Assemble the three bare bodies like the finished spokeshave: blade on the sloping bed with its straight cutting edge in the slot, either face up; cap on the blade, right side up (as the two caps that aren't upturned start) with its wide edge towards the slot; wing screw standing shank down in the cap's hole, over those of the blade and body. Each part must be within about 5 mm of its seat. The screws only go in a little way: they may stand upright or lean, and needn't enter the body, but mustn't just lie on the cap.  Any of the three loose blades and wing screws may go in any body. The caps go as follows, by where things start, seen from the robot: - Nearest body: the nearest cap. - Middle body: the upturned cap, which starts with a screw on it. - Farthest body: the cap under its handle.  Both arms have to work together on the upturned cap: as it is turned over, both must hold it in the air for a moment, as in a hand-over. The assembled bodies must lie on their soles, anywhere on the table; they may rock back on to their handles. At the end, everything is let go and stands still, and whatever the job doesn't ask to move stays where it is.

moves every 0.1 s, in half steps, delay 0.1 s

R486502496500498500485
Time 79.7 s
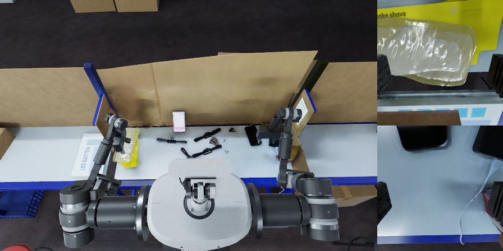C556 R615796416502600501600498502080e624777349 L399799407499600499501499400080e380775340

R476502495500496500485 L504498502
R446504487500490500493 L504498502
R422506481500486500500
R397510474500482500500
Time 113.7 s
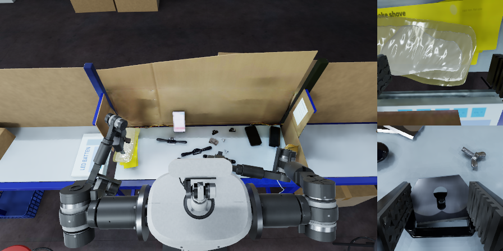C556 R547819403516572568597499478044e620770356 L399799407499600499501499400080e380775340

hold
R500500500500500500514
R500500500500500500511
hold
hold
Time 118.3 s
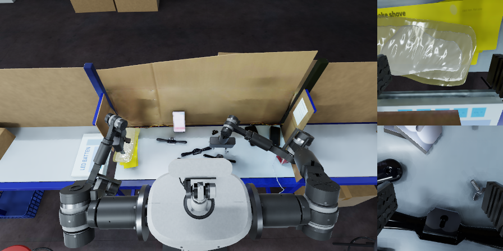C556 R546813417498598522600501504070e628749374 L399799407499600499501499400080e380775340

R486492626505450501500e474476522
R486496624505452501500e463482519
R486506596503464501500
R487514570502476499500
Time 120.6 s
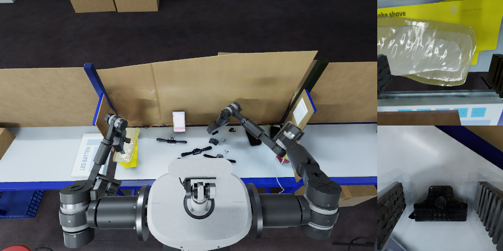C556 R540823453486596522585500553056e614744379 L399799407499600499501499400080e380775340

R500500500501500502492
R500500500500500500492
R500500500500500500492
R498500501500500500492
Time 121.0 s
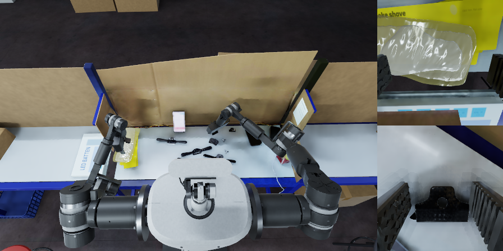C556 R540823453486596523585500553046e614744379 L399799407499600499501499400080e380775340

R502500499500500500492
R500500500500498500492
R501500502500500500495
R500500500500500500495
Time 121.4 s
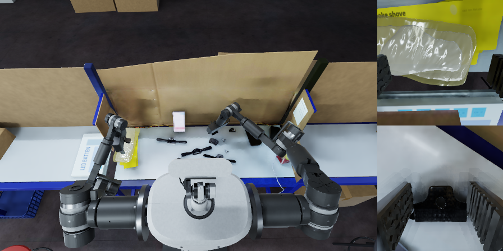C556 R540823453486596523585500553043e614744379 L399799407499600499501499400080e380775340

R500500500500500500506
hold
hold
hold
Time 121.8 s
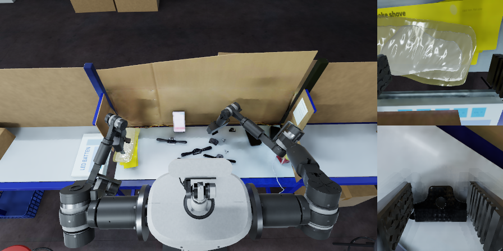C556 R540823453486596523585500553043e614744379 L399799407499600499501499400080e380775340

R502494499
R502488499
R501476490501504502500
R501466478503508501500
R503462450505518501500
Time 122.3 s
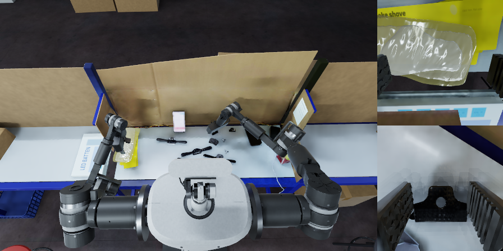C556 R540819450486596523586501550044e618745378 L399799407499600499501499400080e380775340

R501464423507528505500
R502474397509536508500
R501482379512540509500
R501486370511542507500e524566446
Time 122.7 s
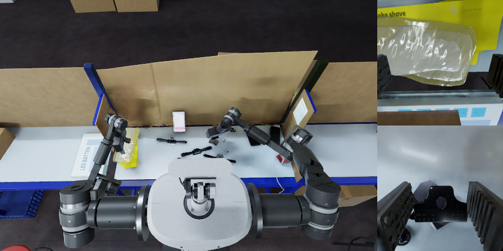C556 R540812431489593534597503524044e626750373 L399799407499600499501499400080e380775340

R497486368509542508500e502572443
R494488370509540511500
R497490375510538510500
R504496400508530507500
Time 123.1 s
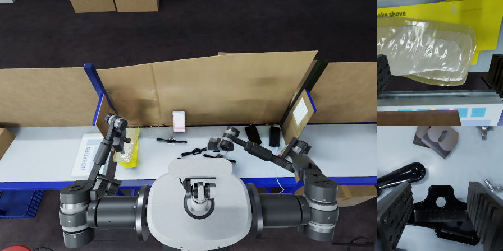C556 R542809409496590543600507495044e628760365 L399799407499600499501499400080e380775340

R509504423503520505500
R514508457502510503500
R514510480
R509506492e511488507
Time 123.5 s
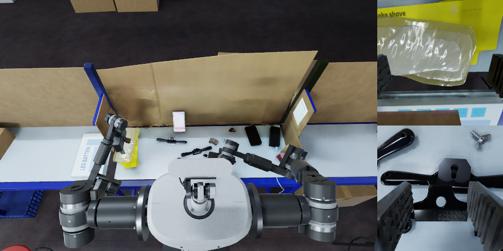C556 R543809396498589546598511483044e627766359 L399799407499600499501499400080e380775340

R503502498e504488511
hold
hold
hold
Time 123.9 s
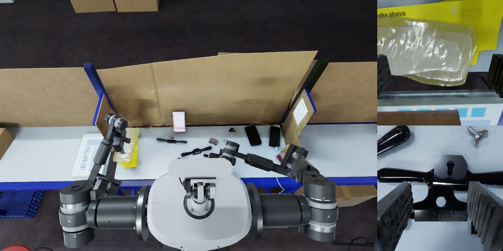C556 R544810395498589546598511482044e629765360 L399799407499600499501499400080e380775340

R499508510498502501500
R495514519
R495522535497504499500
R492528546496504500500e493488516
R499526538e503486512
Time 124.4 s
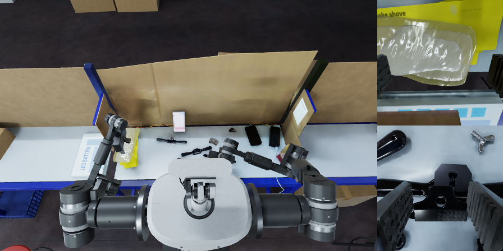C556 R544814400499590544597511480044e628765360 L399799407499600499501499400080e380775340

R511522526498502501500
R513518511
R514512501
R508506498
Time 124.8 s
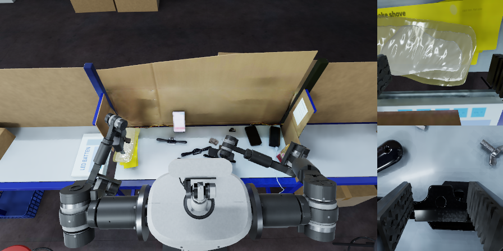C556 R544817405499590544597512479044e629763361 L399799407499600499501499400080e380775340

R503502501e506492506
Re501492506
hold
hold
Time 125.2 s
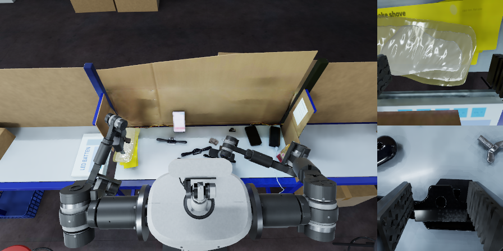C556 R545818404499590543597511479044e630763361 L399799407499600499501499400080e380775340

hold
R506502499
R511504498
R512506497500498500500
R512506497
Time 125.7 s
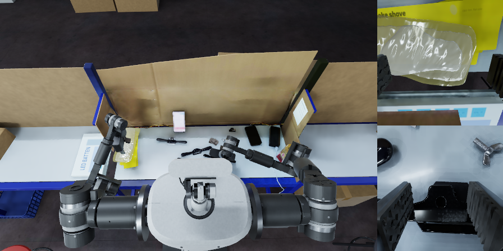C556 R546818405499590543597512479044e632763361 L399799407499600499501499400080e380775340

R513506499
R511506498e512484509
R504502500e507486512
R502498503
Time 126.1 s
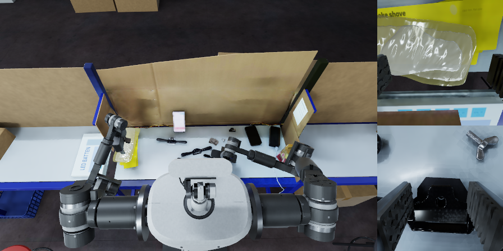C556 R548820404498590543597512480044e634762361 L399799407499600499501499400080e380775340

hold
hold
R500500500500500500514
R500500500500500500513
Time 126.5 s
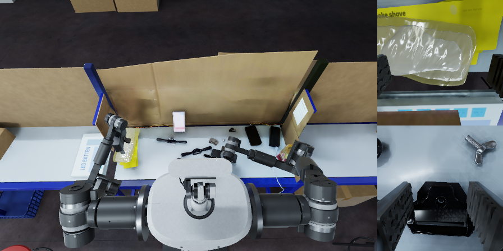C556 R548819404498590543597512480047e634761362 L399799407499600499501499400080e380775340

R500500500500500500505
R499498503
R499496503e499484514
R498494501e500482516
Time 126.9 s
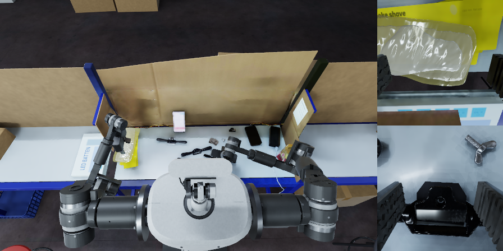C556 R548820404498590543597512480057e634760362 L399799407499600499501499400080e380775340

R497478499491500496500
R496466493479500496500
R492458493466500494500
R492460493456500491500
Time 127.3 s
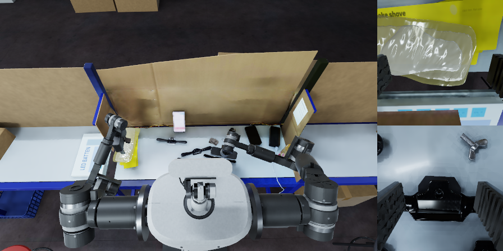C556 R549816402501595532598506479057e632756367 L399799407499600499501499400080e380775340

R489472502475500496500
R492488507
hold
hold
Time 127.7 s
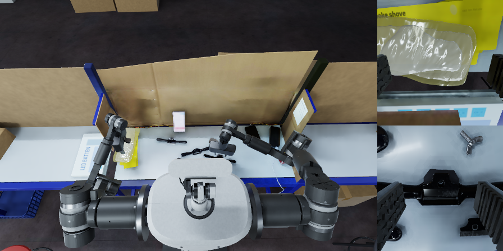C556 R547811402504598517598500479057e627753371 L399799407499600499501499400080e380775340

R499500514498506501524
R499500526495514503524
R497498555492526507510
R496496581490538510500
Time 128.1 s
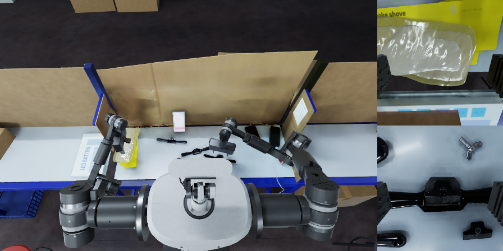C556 R547811406504599514596501472080e626753372 L399799407499600499501499400080e380775340

R495496598488546512500
R494500605486548513500
R493506583487538510500e448498510
R491512561491528508500e454502504
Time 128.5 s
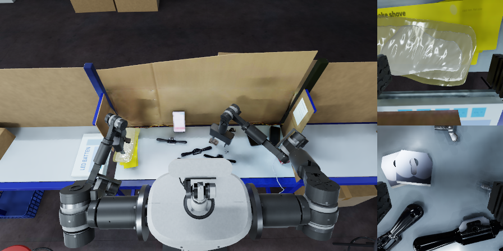C556 R547812426499600505582504443080e619751374 L399799407499600499501499400080e380775340

R488516530496514505500
R493516511
R496508500
hold
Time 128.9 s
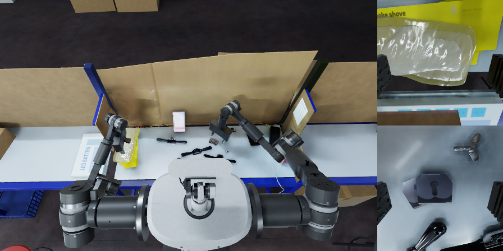C556 R545814432496600503576505435080e613751375 L399799407499600499501499400080e380775340

hold
hold
R498512501500500500495
R495524503500500500495
R493536504497498499492
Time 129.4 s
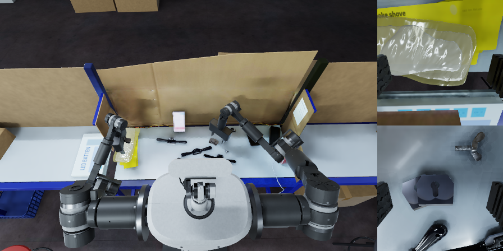C556 R545816432496600503576505435078e612751375 L399799407499600499501499400080e380775340

R490542503497498499492
R493532500500498500492
R495518499500498500492
R499508498500500500492
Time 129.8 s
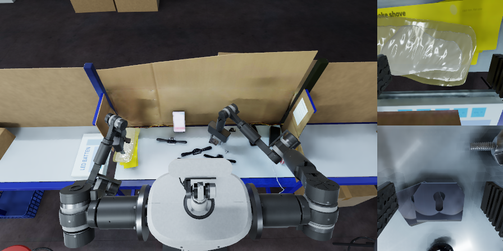C556 R544822433496600502577504436068e610753374 L399799407499600499501499400080e380775340

R500502500500500500492
R500500500500500500492
R500500500500500500494
hold
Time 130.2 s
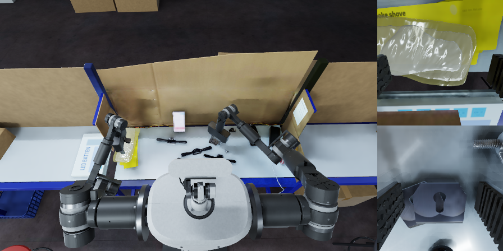C556 R543823433496600502577504437058e610753374 L399799407499600499501499400080e380775340

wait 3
R500502500
R498504501
hold
R500502500
